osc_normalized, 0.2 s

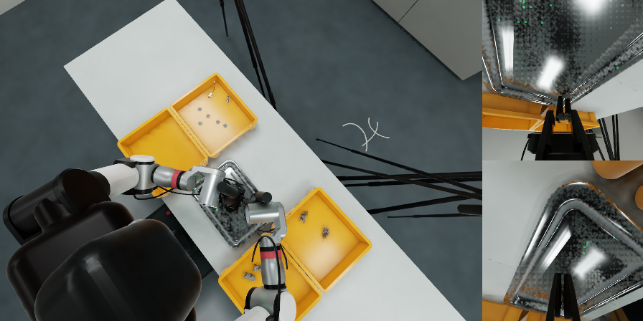R 317 -65 56, 0 0 -100, -86 -51 0, 3. L 292 -23 106, 10 -18 -98, 86 51 -1, 19. Camera 301 -21 1019, 12 14 -98, 78 -63 0

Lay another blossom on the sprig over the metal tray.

[0.000, 0.000, 0.000, 0.000, 0.000, 0.000, 1.00, 0.012, -0.028, -0.071, 0.000, 0.000, 0.000, 0.47]
